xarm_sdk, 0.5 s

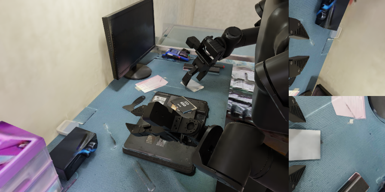R 273 -348 17, 32 -21 -93, -56 -83 -1, 91. L 368 162 147, 84 -32 -44, -6 -86 50, 37. Camera 144 630 604, 30 -76 -58, -93 -37 0
right.set_servo_cartesian([272.9, -347.7, 16.5, -179.6, -22.3, -34.1])
right.set_gripper_position(719)
left.set_servo_cartesian([368.5, 161.7, 146.6, 131.0, -48.2, 36.5])
left.set_gripper_position(291)

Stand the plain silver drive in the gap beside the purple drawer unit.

right.set_servo_cartesian([274.5, -350.4, 8.4, -180.0, -22.2, -33.9])
right.set_gripper_position(712)
left.set_gripper_position(281)
